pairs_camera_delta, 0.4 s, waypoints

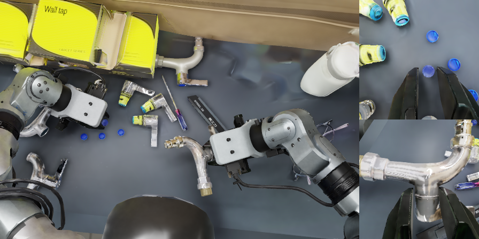R 57 62 859, -71 29 65, -27 -95 13, 24. L -154 3 942, 56 38 74, -41 90 -15, 18. Camera 943, 0 -15 -99

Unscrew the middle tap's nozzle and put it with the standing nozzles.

R: position x=-1 y=+0 z=+0 grip=-24 | L: position x=+2 y=-5 z=-31 rotation rx=+0.3 ry=+0.3 rz=+0.5 grip=-1
